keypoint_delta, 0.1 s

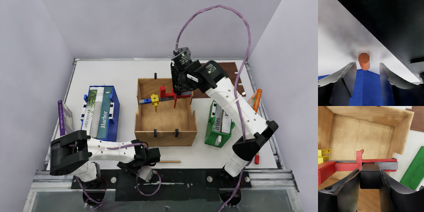R 90 641 479, -14 75 65, 98 1 21, 26. L -164 926 249, -24 96 12, -49 -2 -87, 39. Camera 944, 0 86 51, 100 0 0

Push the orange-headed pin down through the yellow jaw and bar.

R500500500525500505475500495 L502500500505501507499500498
